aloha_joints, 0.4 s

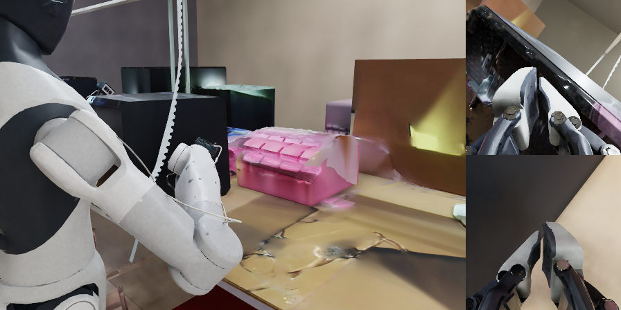R joints -55 -49 40 -119 -16 29 41, 446 9 85, 56 67 -48, 51 -74 -44, 0. L joints 73 -40 -106 -64 -49 -41 -72, 482 467 326, 61 -70 36, -72 -30 63, 0. Camera -253 -881 451, 68 69 -24, 71 -70 -1
[1.277, -0.702, -1.846, -1.111, -0.849, -0.715, -1.249, 0.00, -0.969, -0.856, 0.702, -2.076, -0.280, 0.512, 0.713, 0.00]

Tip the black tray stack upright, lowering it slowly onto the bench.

[1.260, -0.763, -1.831, -1.066, -0.902, -0.743, -1.286, 0.00, -0.982, -0.880, 0.687, -2.051, -0.286, 0.493, 0.691, 0.00]
